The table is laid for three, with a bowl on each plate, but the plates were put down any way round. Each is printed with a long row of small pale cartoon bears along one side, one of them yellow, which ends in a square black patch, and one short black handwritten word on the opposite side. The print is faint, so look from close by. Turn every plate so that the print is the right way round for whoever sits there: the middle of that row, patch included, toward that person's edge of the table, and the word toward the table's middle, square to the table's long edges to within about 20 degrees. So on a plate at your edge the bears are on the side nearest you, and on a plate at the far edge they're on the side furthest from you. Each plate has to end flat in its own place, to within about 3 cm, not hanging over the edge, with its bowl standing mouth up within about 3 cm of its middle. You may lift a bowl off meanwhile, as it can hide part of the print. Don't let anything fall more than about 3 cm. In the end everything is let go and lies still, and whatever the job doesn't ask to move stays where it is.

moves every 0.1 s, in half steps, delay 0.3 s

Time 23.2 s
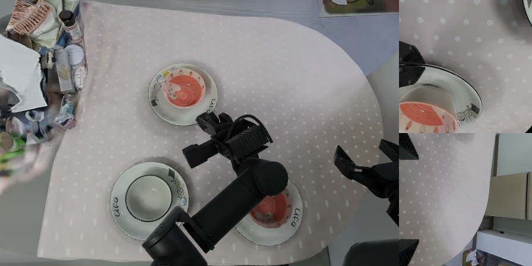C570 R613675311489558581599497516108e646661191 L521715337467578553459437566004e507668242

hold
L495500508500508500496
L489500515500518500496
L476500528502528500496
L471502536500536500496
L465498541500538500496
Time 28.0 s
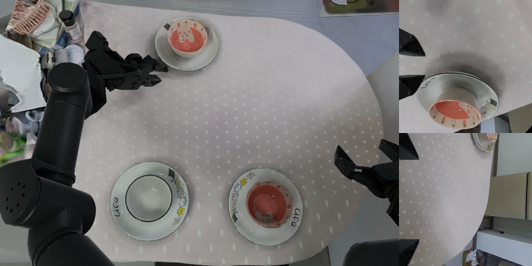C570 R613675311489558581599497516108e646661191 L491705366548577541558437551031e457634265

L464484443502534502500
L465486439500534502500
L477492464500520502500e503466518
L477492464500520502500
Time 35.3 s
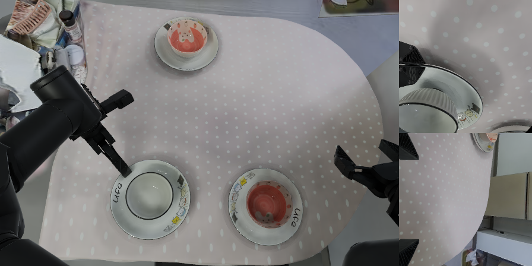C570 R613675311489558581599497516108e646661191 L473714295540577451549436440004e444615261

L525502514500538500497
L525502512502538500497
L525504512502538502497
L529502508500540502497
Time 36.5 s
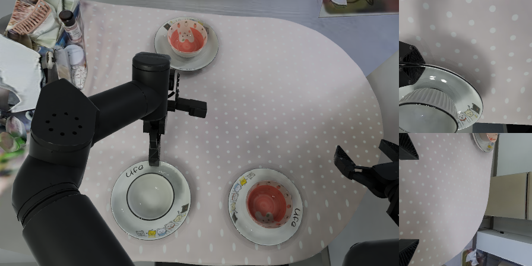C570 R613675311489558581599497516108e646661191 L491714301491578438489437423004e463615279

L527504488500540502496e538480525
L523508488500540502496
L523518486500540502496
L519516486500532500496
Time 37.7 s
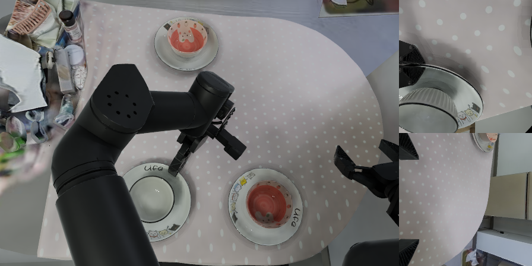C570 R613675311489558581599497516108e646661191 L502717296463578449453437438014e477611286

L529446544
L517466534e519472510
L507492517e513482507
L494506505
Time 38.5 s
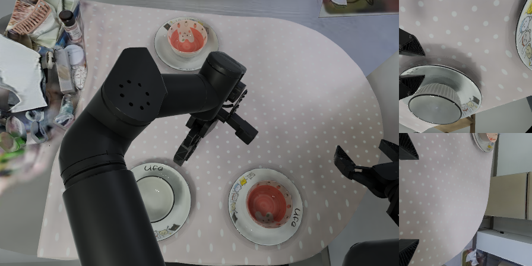C570 R613675311489558581599497516108e646661191 L507707302463577449453437438031e481605289

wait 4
L514492501500492500500
L528482500500484500500
L552474504500476500500
L568470507500468498500
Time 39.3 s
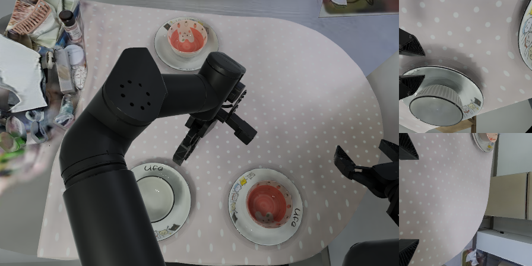C570 R613675311489558581599497516108e646661191 L507707303463578449455437437031e482605289

L554478508502476498500
L554486506500476500500e530494506
L566488507500470500500e542500507
L553490510502478500500
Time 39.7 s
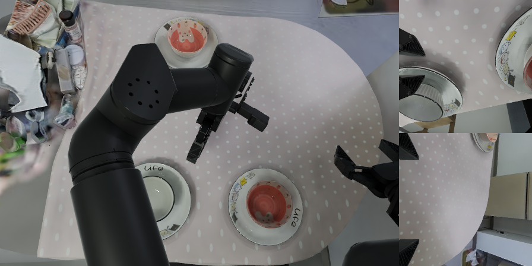C570 R613675311489558581599497516108e646661191 L517703304473578443467437429031e486605290

L555496508500476498500
L568502507500468498500
L558502507500476498500
L558506503500476500500
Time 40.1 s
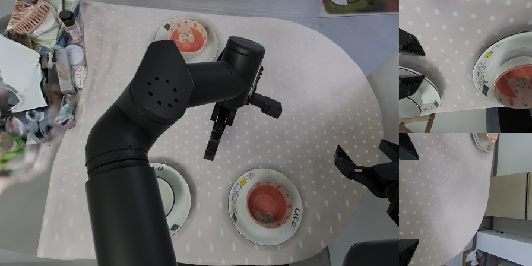C570 R613675311489558581599497516108e646661191 L529701305484578439481437425031e492606291

L566512501500468500500
L554510500500476498500
L544512498498478498500
L544516498498476500500
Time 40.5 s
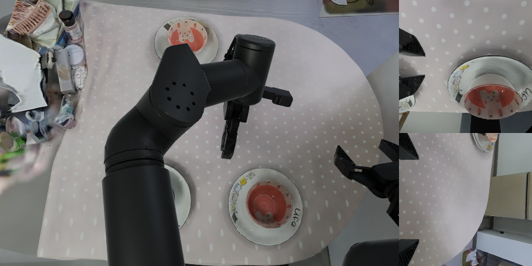C570 R613675311489558581599497516108e646661191 L541703306497578438497437422031e498609291

L545516496500478500500
L530510496500486498500
L523508494498488498500
L521510494500486498500
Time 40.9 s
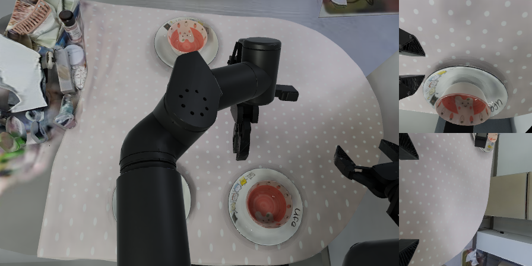C570 R613675311489558581599497516108e646661191 L550706306507578438510438423031e503613290

L521508492500486498500e495524494
L517506491498490498500e495524494
L519506489496490498500
L517506493498490500500
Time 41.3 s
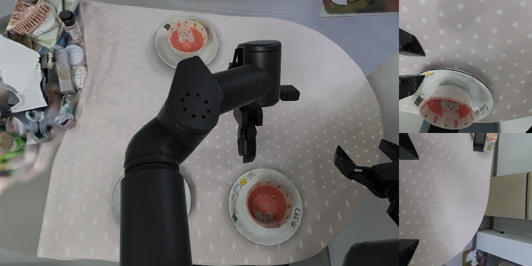C570 R613675311489558581599497516108e646661191 L553708305512579440517438423031e504616290

L516506495500492498500
L514504495500492498500
L508500495
L502498498
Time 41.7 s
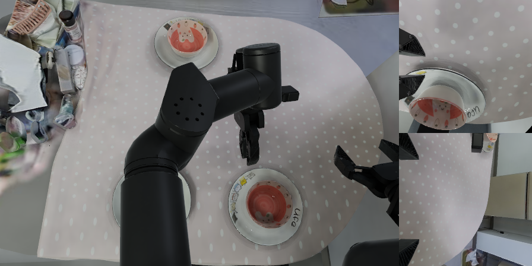C570 R613675311489558581599497516108e646661191 L556710304516578440521438425031e504619289

hold
hold
L509514485
L516528473
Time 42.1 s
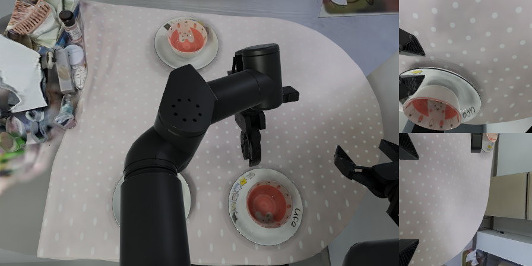C570 R613675311489558581599497516108e646661191 L557710303518578440523437425031e503621288

L514528471
L512522477498502500486
L510520481500502500486
L507518485500500500490
L503510488498500500478
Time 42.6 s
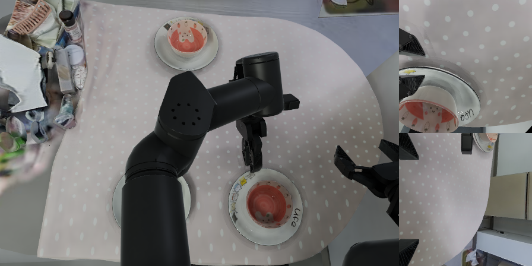C570 R613675311489558581599497516108e646661191 L559715299518578440522437426028e504623287

L502506494500500500481
L502502498500500500489
hold
L500486500e490504499
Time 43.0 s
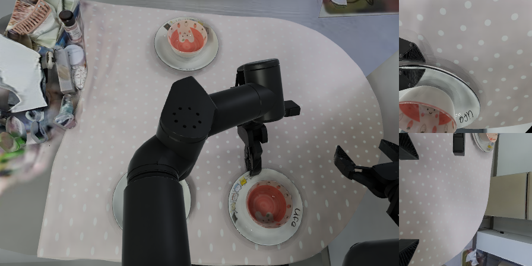C570 R613675311489558581599497516108e646661191 L560717297518578439522437426004e504625287

L500472500e486496501
L504476496
L508484497
L506490498
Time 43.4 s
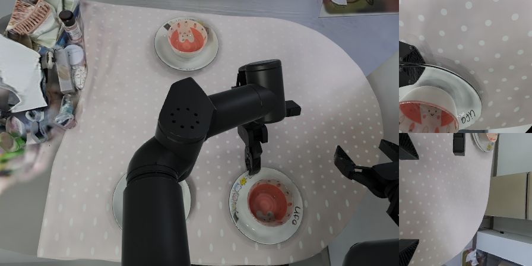C570 R613675311489558581599497516108e646661191 L559716297517579440523438425004e504625287

L504492498
L504492498
L504494498
L504496500
hold
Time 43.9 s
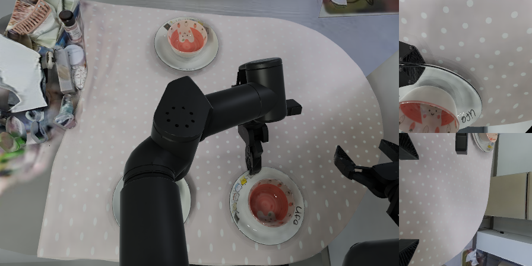C570 R613675311489558581599497516108e646661191 L559715297517578440523437425004e503625287

hold
hold
hold
L494500498500492500497
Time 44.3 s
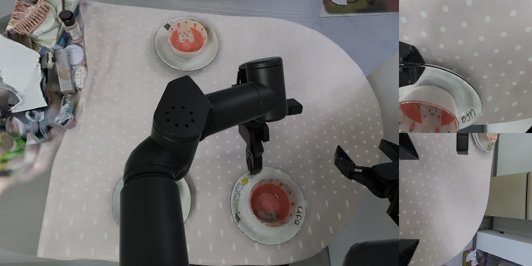C570 R613675311489558581599497516108e646661191 L560714297518578440522437426004e501625287

L488500495500484500497
L477502490498472500497
L473502486498466498497
L471500482498462498497
L476498478498462498497
L480498474498462496497e427532462
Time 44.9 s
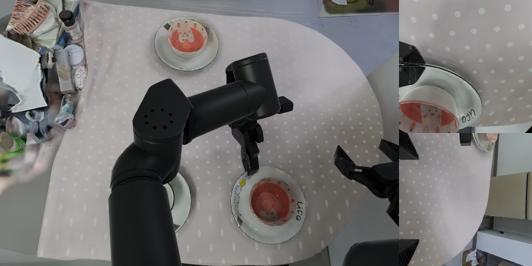C570 R613675311489558581599497516108e646661191 L556714296528578444536438430004e493629284

L480498474498462496497e425520462
L474500480500460500497
L472500478500458500497
L476500470498458498497
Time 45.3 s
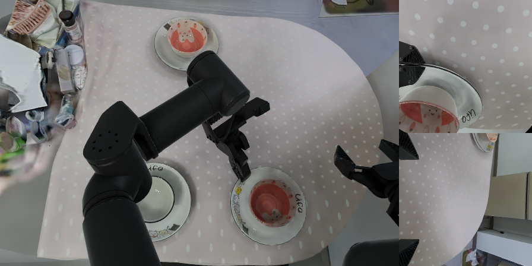C570 R613675311489558581599497516108e646661191 L552714291542578453551437442004e478637276

L479502466496458498497e407508428
L479506464496460500497e405488430
L477508460498464504497
L482506454498466502497
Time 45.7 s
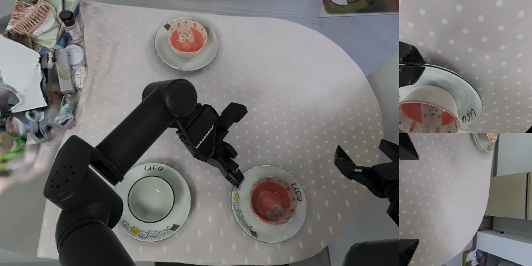C570 R613675311489558581599497516108e646661191 L548713288555577468566436460004e464641264

L488502455498466500497
L491500457498464500497
L494502455498464500497
L498500452498464498497
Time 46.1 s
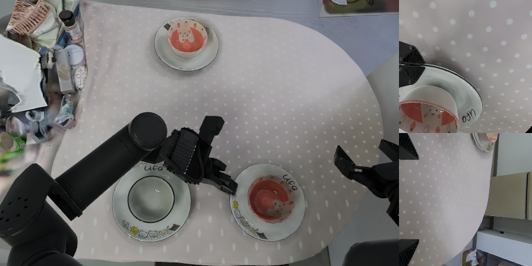C570 R613675311489558581599497516108e646661191 L544714283561578484575437479004e448639249

L500500450498466500497
L502500450498466500497
L504500452498466500497
L508500450498464498497
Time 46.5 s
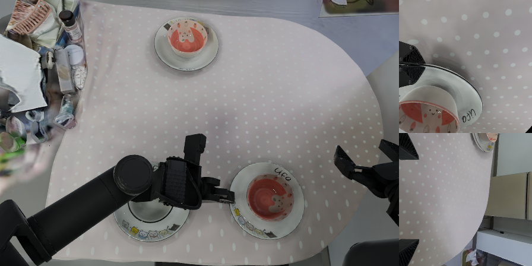C570 R613675311489558581599497516108e646661191 L543714277563578501578437501004e439635233

L512498451498464498497
L514500447496466498497
L516502447496466500497
L520508449496464500497e519534439
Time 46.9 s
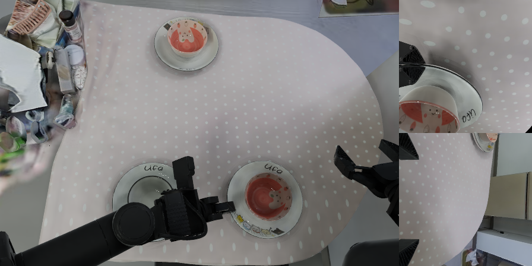C570 R613675311489558581599497516108e646661191 L543714271560577520574437521004e435632222

L526512450496464498496
L523510458496474496497
L519504467496482498496
L511504483498492500496
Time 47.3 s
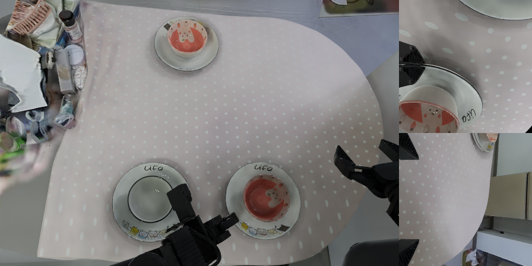C570 R613675311489558581599497516108e646661191 L545716265552578535566437540004e437636213

L507508489
L503506492500500500516
L501504492498500500516
L489492483498502502525
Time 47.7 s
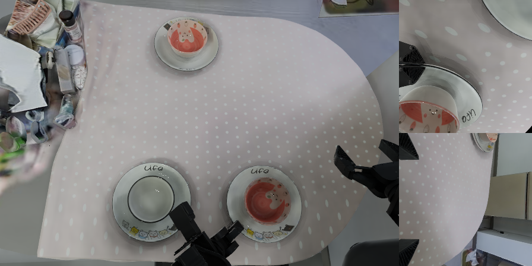C570 R613675311489558581599497516108e646661191 L547717262551577538562437546004e440641207

L480478478500502502518
L468456469500500502511
L459444463
L444434473498518502521
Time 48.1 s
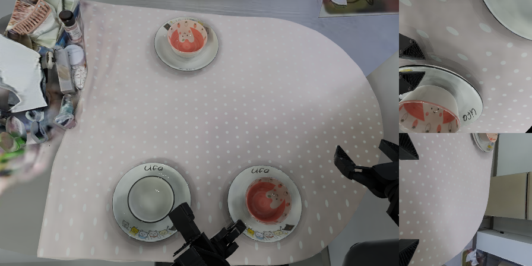C570 R613675311489558581599497516108e646661191 L546715261551577538562436546028e438636208

L431432488498534502520
L430442516502536504533
L442456523504532506524
L466476519504520504515
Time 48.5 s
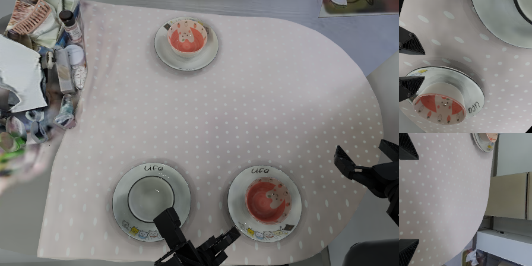C570 R613675311489558581599497516108e646661191 L536702256556577531565436541046e430617214

L485494509502506504505
L494504498
L494506496
L496504494
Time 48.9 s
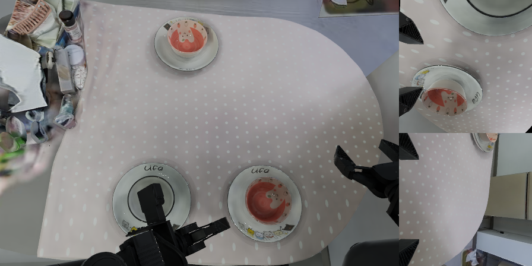C570 R613675311489558581599497516108e646661191 L530696259559577524571436530069e427595223

L496504494
L496504494
L498502496
hold
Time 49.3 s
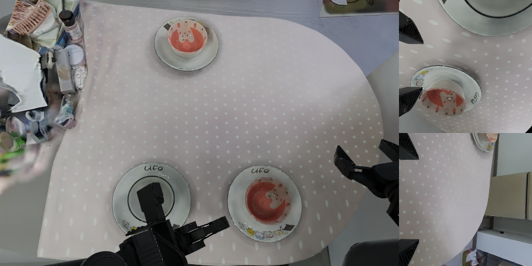C570 R613675311489558581599497516108e646661191 L529696259558577525571437531069e427595223

hold
hold
hold
hold
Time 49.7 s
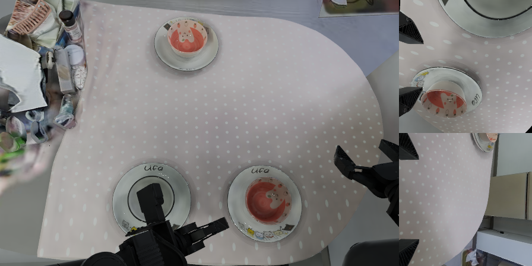C570 R613675311489558581599497516108e646661191 L529696259558578524571437531069e427595223

hold
hold
hold
hold
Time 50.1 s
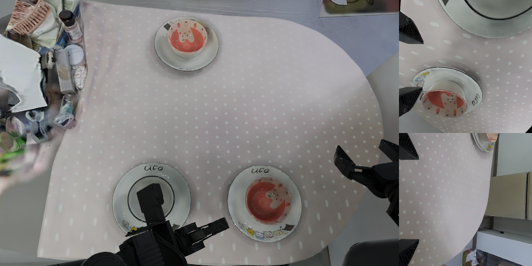C570 R613675311489558581599497516108e646661191 L529696259558578524572437531069e427595223

hold
hold
hold
hold
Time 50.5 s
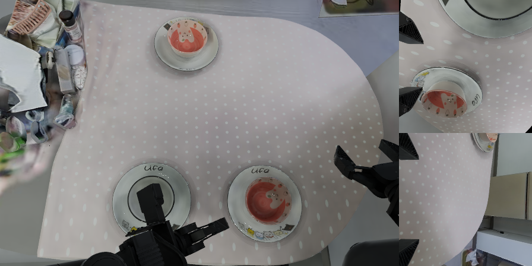C570 R613675311489558581599497516108e646661191 L529696259558578524572437531069e427595223

done
